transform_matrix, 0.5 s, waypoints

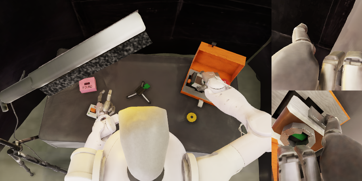R 505 -348 77, 2 2 -100, -96 27 -2, 78, tips -49 -60 200, -48 -154 197, -18 -80 97, 2 -80 89, 20 -86 80. L 408 193 136, 89 -45 6, 30 47 -83, 92, tips -55 53 197, -54 163 195, -16 78 99, 5 79 94, 23 83 83. Camera 9 25 1272, 34 2 -94, 3 -100 -1
right matrix: -0.274 -0.962 0.024 0.505 -0.961 0.274 0.024 -0.348 -0.029 -0.016 -0.999 0.077; gripper: 0.078; thumb: -0.049 -0.060 0.200; index: -0.048 -0.154 0.197; middle: -0.018 -0.080 0.097; ring: 0.002 -0.080 0.089; little: 0.020 -0.086 0.080
left matrix: -0.341 0.296 0.892 0.408 -0.761 0.470 -0.447 0.193 -0.552 -0.831 0.065 0.136; gripper: 0.092; thumb: -0.055 0.053 0.197; index: -0.054 0.163 0.195; middle: -0.016 0.078 0.099; ring: 0.005 0.079 0.094; little: 0.023 0.083 0.083

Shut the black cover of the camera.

right matrix: -0.281 -0.959 0.020 0.505 -0.959 0.282 0.026 -0.350 -0.030 -0.012 -0.999 0.076; gripper: 0.066
left matrix: -0.342 0.296 0.892 0.408 -0.761 0.470 -0.448 0.192 -0.551 -0.832 0.064 0.135; gripper: 0.095
